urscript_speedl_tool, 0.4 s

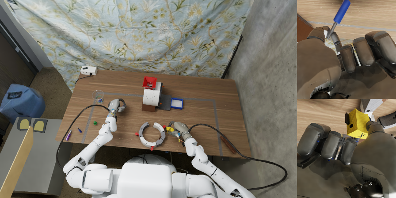R 162 1215 516, -48 87 14, -25 1 -97, 21, tips -34 -157 232, -32 -188 233, -9 -152 134, 12 -153 130, 32 -157 124. L -175 1252 750, 44 80 42, -51 -17 84, 2, tips -47 161 222, -48 174 224, -23 155 127, -2 156 126, 18 164 119. Camera 1329, 1 84 54, 100 -1 0

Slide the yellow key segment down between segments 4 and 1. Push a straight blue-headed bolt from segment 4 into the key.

speedl(in_tool([-0.118, -0.043, 0.071, -0.11, 0.00, -0.19]), a=5) # right
rq_move(255) # right
set_thumb([0.000, 0.000, 0.000]) # right
set_index([0.000, 0.000, 0.000]) # right
set_middle([0.000, 0.000, 0.000]) # right
set_ring([0.000, 0.000, 0.000]) # right
set_little([0.000, 0.000, 0.000]) # right
speedl(in_tool([0.013, -0.029, -0.001, 0.11, 0.38, 0.23]), a=5) # left
rq_move(255) # left
set_thumb([0.000, 0.000, 0.000]) # left
set_index([0.000, 0.000, 0.000]) # left
set_middle([0.000, 0.000, 0.000]) # left
set_ring([0.000, 0.000, 0.000]) # left
set_little([0.000, 0.000, 0.000]) # left
